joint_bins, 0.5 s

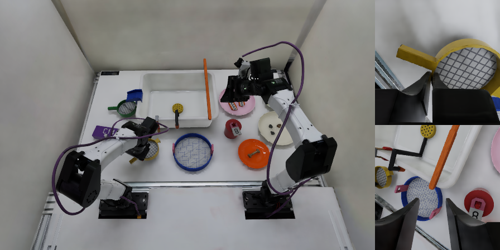R joints 14 88 86 -44 -25 10, 358 -133 255, 51 55 -66, 37 -83 -41, 39. L joints -28 75 45 -62 -21 -96, 181 241 63, 14 33 -93, 92 -38 0, 4. Camera -201 36 959, 52 0 -85, -1 -100 0

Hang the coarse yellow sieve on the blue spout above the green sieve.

128 128 128 128 128 128 113 178 116 137 130 118 214 0
